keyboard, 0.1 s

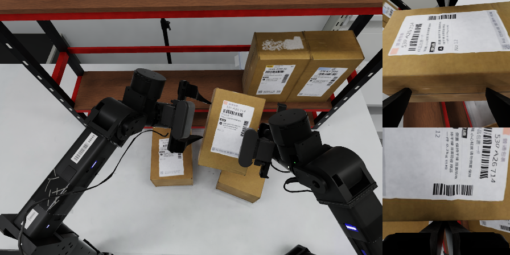R 154 528 246, -19 73 66, 20 -62 75, 0. L 14 515 277, 80 56 18, -23 59 -78, 87. Camera 795, -3 89 45, 100 3 0

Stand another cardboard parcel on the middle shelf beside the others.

R> a6 r6 w6 i3 l1 L> a6 r6 w5 i4 q1 l1
